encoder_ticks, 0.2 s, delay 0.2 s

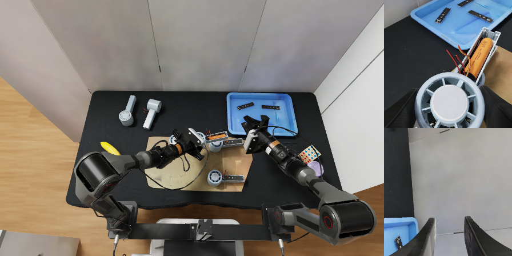R joints 8 72 -21 -39 -41 -51, 321 -168 239, 82 54 -20, 30 -10 95, 25. L joints -45 95 -35 4 -23 -3, 290 9 146, 57 -62 -54, -72 -69 2, 59. Camera -110 30 1013, 46 1 -89, 2 -100 0
2140,2868,1813,1604,1579,1465,25,1532,3129,1645,2094,1783,2012,59

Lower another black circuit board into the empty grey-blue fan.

2148,2936,1766,1658,1665,1527,24,1520,3220,1689,2218,1637,1989,18
